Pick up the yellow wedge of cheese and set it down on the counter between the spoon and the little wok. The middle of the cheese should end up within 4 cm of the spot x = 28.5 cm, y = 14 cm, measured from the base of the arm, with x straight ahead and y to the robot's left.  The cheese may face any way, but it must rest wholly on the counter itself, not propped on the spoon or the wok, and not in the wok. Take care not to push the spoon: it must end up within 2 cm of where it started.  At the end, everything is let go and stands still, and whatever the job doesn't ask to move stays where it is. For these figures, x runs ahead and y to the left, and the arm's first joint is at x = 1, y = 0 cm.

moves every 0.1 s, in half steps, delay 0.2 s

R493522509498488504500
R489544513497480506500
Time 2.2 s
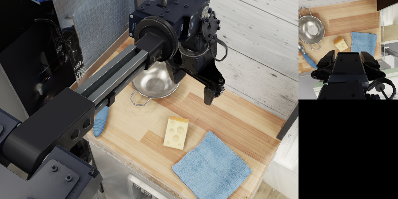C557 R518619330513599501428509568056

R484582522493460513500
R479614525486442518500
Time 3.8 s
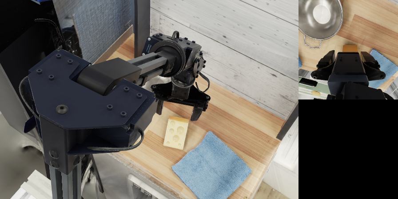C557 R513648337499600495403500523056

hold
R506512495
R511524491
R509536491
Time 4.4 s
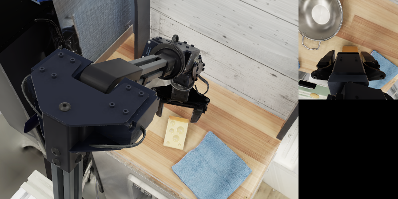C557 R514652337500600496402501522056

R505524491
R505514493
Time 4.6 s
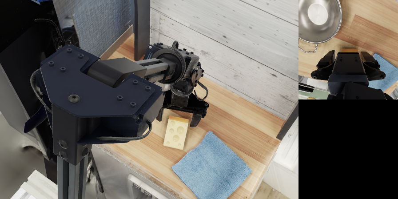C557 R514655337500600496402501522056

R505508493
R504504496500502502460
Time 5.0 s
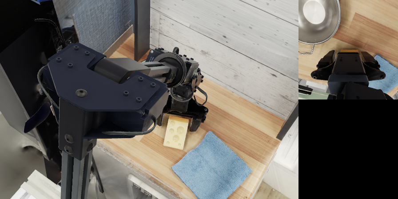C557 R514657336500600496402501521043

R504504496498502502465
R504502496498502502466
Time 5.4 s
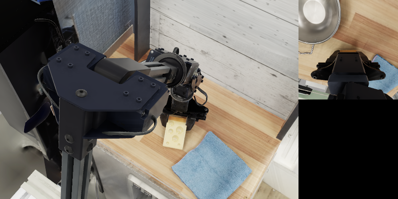C557 R514657336500600496402501521036

hold
hold
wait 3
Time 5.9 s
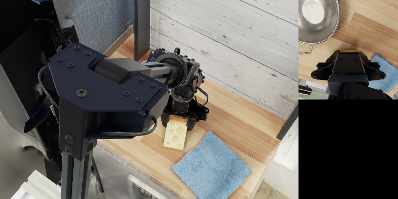C557 R514657336500600496402501522036

hold
R498480504500490500490
R499456510500480500490
R491442509502456500490
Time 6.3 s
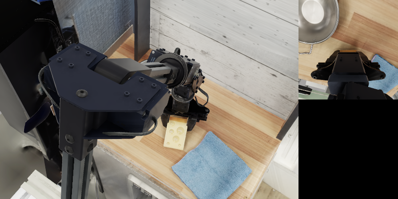C557 R514657336499600495402500520036

R485434514506434497490
R461434511506418497490
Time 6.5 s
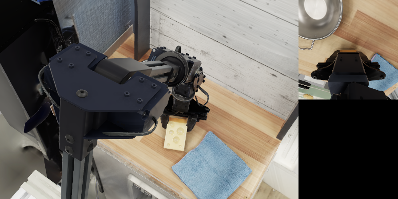C557 R514655335497600491400498507036

R439438509506408497490
R421450511506402497490
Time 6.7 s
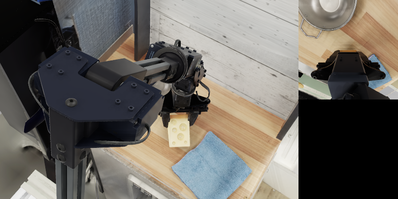C557 R513649336500600493402498481036

R415462510506402499490
R413476512504402500490
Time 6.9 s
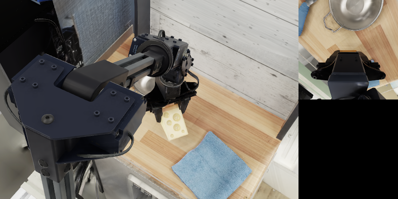C557 R506645337502600494414499449036

R413486512504402500490
R424504509504412500490
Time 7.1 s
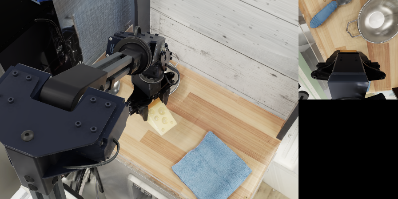C557 R498643338503600495436498423036

R436518505504424500490
R460520505506450499490
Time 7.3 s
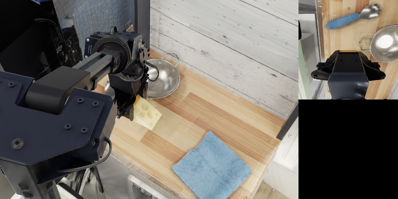C557 R490645338503600495463496407036

R478518504504472498490
R490508503504486498490
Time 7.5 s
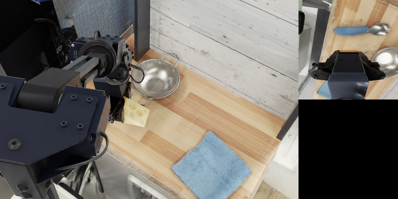C557 R486646338504600498481499402036

R490500503504492500490
R490496503504494500490
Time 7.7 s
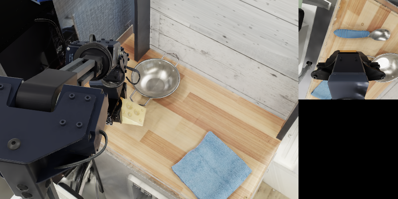C557 R486647339505600499484500401036

R491494505504494500490
R490494503502494500490
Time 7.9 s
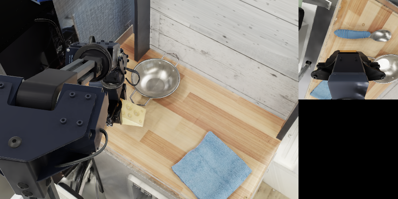C557 R486647339505600499484500401036

R491494505504494500490
R494496503
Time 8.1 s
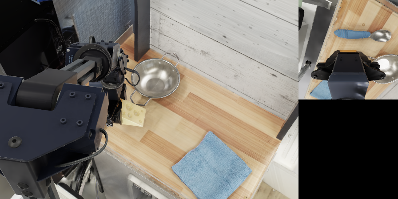C557 R486647339505600499485500401036

R496498502
hold
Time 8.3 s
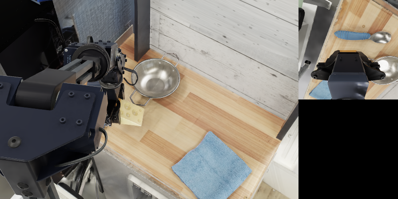C557 R485648339505600500486500401036

hold
hold
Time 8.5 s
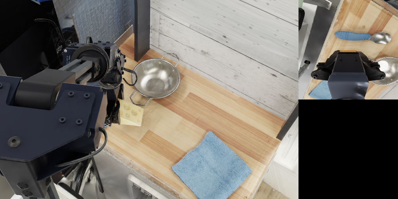C557 R485648339505600500487500401036

hold
R498508502
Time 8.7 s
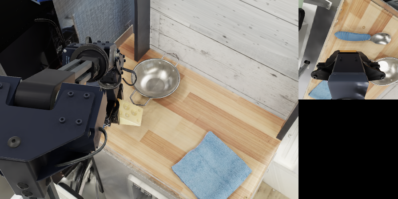C557 R485648339505600500487501401036

R496518504
R495524511
R496528515
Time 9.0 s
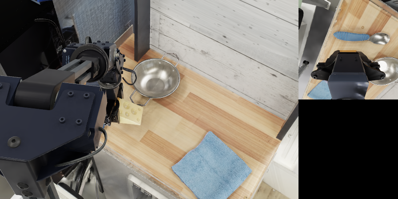C557 R485648340506600502488503401036

R498530514
R502530516
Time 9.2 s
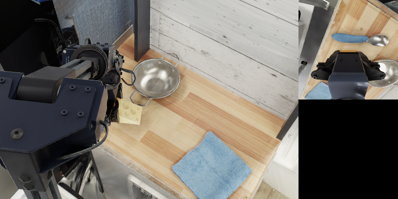C557 R484651340505600501489501401036

R503526522
R503522526
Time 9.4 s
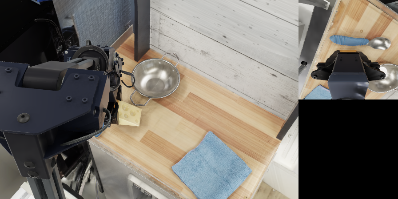C557 R484654342505600501489501401036

R503514522
R502508516
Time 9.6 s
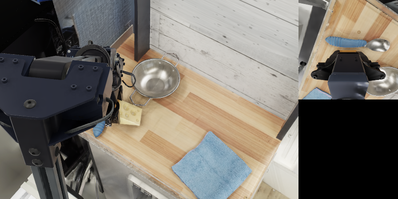C557 R484656344505600500489501401036

R501504508
R500502504
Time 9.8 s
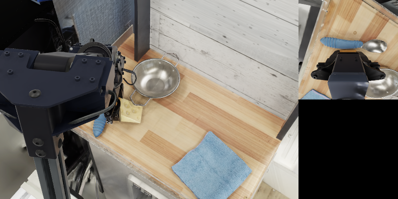C557 R484656345505600500489501401036

hold
hold
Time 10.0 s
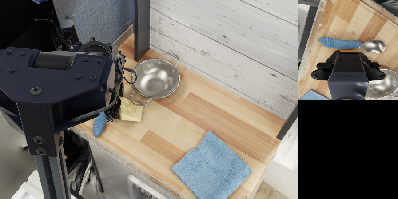C557 R484656346505600500489501401036

hold
R500500502500500500514
R500496500500500500509
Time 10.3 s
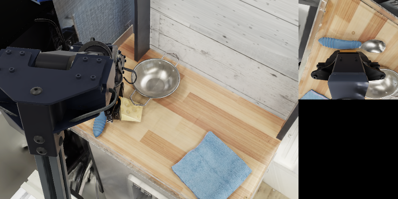C557 R484656346505600500488501401036

R500482498500500500507
R498468498
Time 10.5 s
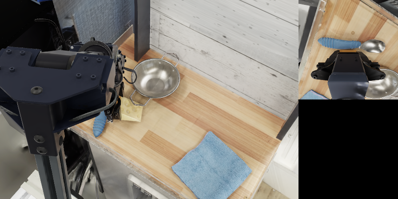C557 R484656346505600500488501401045

R498448500
R496432500
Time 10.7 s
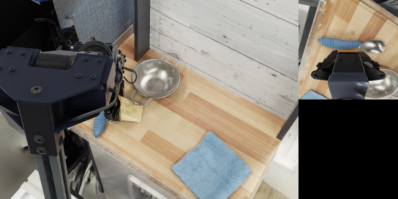C557 R484656345505600499488499401044

R498424502
R498424502
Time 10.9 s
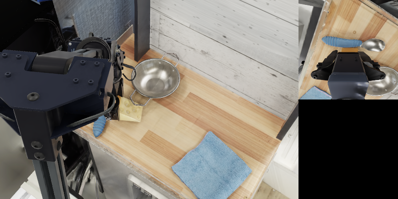C557 R484650345505600498488499401044

R500442502
R500458502
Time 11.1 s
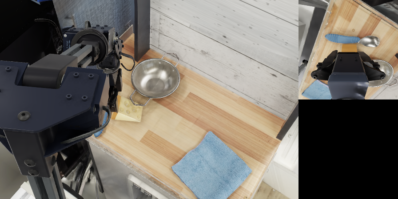C557 R484644345505600498488499401044

R500478498
R500488498
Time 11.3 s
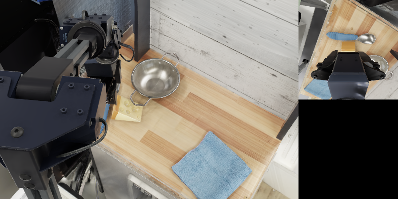C557 R484640346505600499488500401044

R500492498
R502492498
